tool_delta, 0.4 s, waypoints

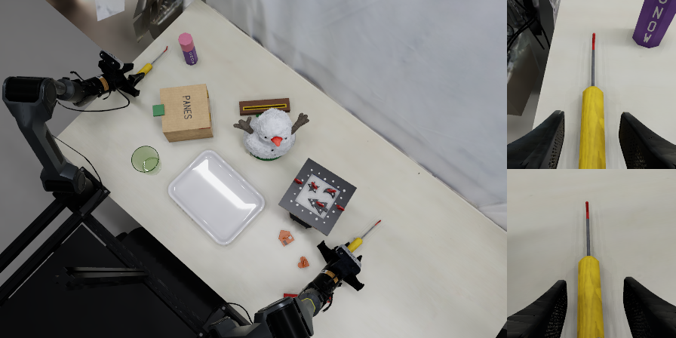R 286 1224 53, 61 59 53, 66 0 -75, 43. L -385 1227 632, 54 58 61, 75 0 -66, 43. Camera 1273, 0 97 24, 100 0 0

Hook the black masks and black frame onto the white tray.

R493496524501501498499 L496502524500501501499
